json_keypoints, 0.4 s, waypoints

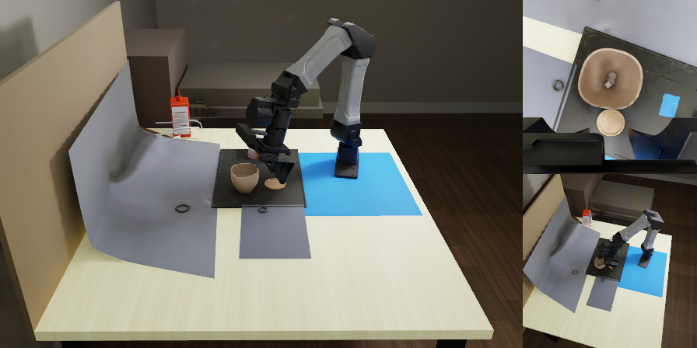R 190 181 39, 22 16 -96, 51 -86 -2, 74. Camera 1 1437 723, 16 -87 -47, -98 -19 0
{"arm": {"points": [163.5, 161.9, 154.3, 166.4, 221.4, 40.0, 214.4, 140.6, 37.8]}}

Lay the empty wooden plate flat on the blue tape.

{"arm": {"points": [170.2, 166.9, 134.4, 171.0, 221.3, 17.6, 218.4, 140.1, 18.0]}}
